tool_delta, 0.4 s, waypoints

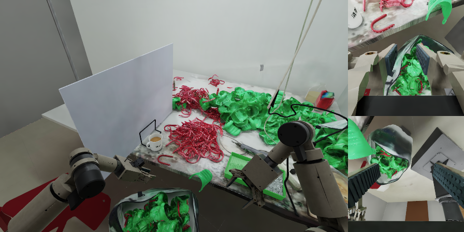R 215 580 318, -43 90 -9, 49 14 -86, 76. L -105 590 418, 47 79 40, 64 0 -77, 31. Base. Head 0 36. Camera 695, 0 58 82, 100 1 0

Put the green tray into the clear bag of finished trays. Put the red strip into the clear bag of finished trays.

R500500500500500500500 L500500500500500500499 B520501503
